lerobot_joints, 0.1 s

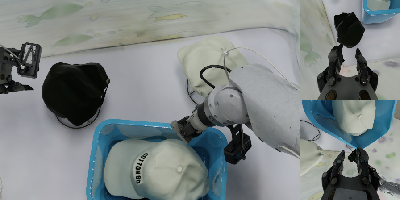R joints 62 -89 -76 -104 -104 24 -30, 390 -65 265, -2 41 -91, -60 73 34, 35. L joints -28 -71 84 -37 61 -52 78, 548 274 293, -4 -53 -85, -96 25 -12, 36. Camera 193 41 1269, 26 -4 -96, -14 -99 0
{"right_j1.pos": 61.8, "right_j2.pos": -88.9, "right_j3.pos": -75.8, "right_j4.pos": -103.8, "right_j5.pos": -104.2, "right_j6.pos": 24.0, "right_j7.pos": -30.1, "right_grip.pos": 29, "left_j1.pos": -27.9, "left_j2.pos": -70.9, "left_j3.pos": 83.5, "left_j4.pos": -36.9, "left_j5.pos": 61.0, "left_j6.pos": -52.4, "left_j7.pos": 78.3, "left_grip.pos": 30}

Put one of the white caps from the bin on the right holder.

{"right_j1.pos": 61.7, "right_j2.pos": -91.6, "right_j3.pos": -72.0, "right_j4.pos": -110.2, "right_j5.pos": -119.7, "right_j6.pos": 29.9, "right_j7.pos": -17.7, "right_grip.pos": 30, "left_j1.pos": -27.9, "left_j2.pos": -70.9, "left_j3.pos": 83.5, "left_j4.pos": -36.9, "left_j5.pos": 61.0, "left_j6.pos": -52.4, "left_j7.pos": 78.3, "left_grip.pos": 30}
